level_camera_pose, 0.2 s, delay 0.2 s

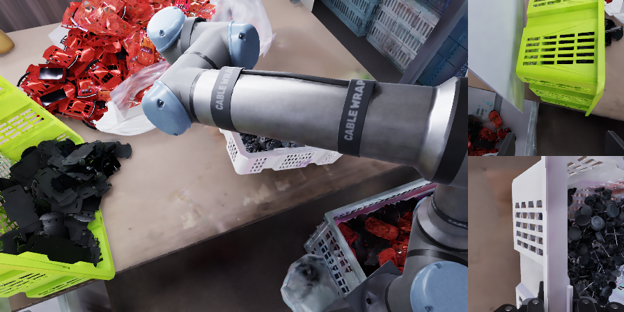R -7 568 485, 36 93 11, 88 -38 29, 24. L -390 343 -4, -24 89 38, 83 -1 55, 87. Camera 756, 0 84 55, 100 0 0
R498642371536593511588462529024 L403586249476589538583499555087

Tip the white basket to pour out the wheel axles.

R473616343501600501587498550000
